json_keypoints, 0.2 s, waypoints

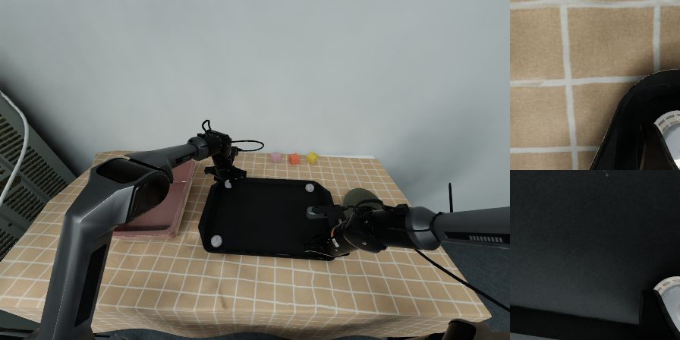R 225 -182 19, 25 2 -97, 9 -100 1, 29. L 478 106 21, 22 -2 -98, -14 -99 -1, 29. Camera -2 13 534, 73 -1 -68, -1 -100 0
{"right": {"points": [194.5, -184.4, 135.5, 222.4, -157.9, 19.3, 226.9, -206.7, 19.5]}, "left": {"points": [452.0, 108.6, 138.4, 474.4, 81.4, 21.1, 481.5, 129.9, 21.5]}}

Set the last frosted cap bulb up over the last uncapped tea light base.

{"right": {"points": [188.2, -185.7, 131.8, 224.8, -160.0, 18.3, 229.0, -202.9, 18.2]}, "left": {"points": [456.1, 108.2, 135.9, 469.7, 84.4, 17.0, 476.1, 127.4, 17.1]}}
